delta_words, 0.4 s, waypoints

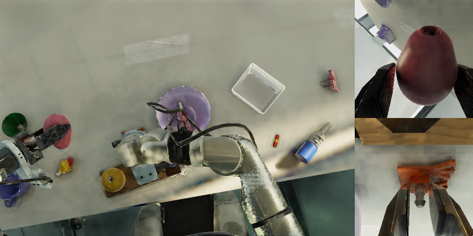R -98 801 128, -10 95 29, -94 0 -33, 19. L -248 680 125, 58 52 62, -70 71 7, 54. Camera 822, 0 98 22, 100 0 0

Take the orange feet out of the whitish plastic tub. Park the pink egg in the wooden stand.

R right 0 ccw 1 open 19 L left 1 up 2 away 1 tipaway 0 close 41
